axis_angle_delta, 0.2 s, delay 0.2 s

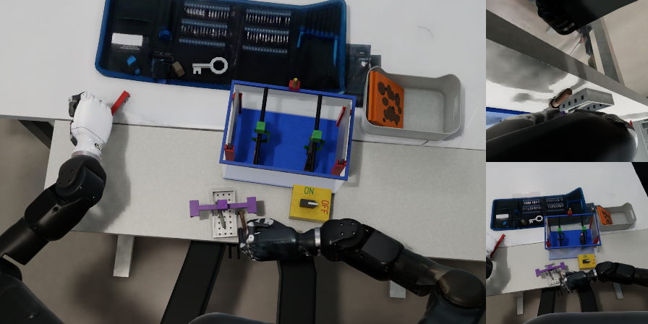R 331 44 28, 39 62 -68, -79 61 10, 14, tips -33 91 166, -35 131 177, -33 94 115, -52 95 112, -70 99 108. L 479 422 90, 30 65 -70, 93 -36 6, 31, tips 4 90 164, 5 144 177, 14 99 111, 32 102 111, 50 107 111. Camera 145 10 1279, 25 5 -97, 20 -98 0

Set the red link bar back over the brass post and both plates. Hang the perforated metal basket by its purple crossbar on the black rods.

right position: 0.0 0.0 0.0; rotation: -0.86 0.18 -0.49 0.1; gripper: 2.0; thumb: 0.0 0.0 0.0; index: 0.0 -0.1 0.0
left position: 0.4 0.1 -0.2; rotation: 0.22 0.91 0.34 4.2; gripper: 3.8; thumb: 0.0 0.1 0.0
